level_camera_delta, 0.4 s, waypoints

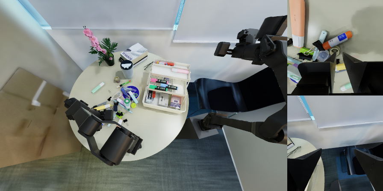R 454 366 433, 10 64 76, 99 2 -15, 86. L -265 611 127, -1 100 10, -100 0 -7, 16. Camera 652, 1 91 42, 100 -1 0

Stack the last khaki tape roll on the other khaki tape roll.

R500500500501500500500 L499515501500500500499
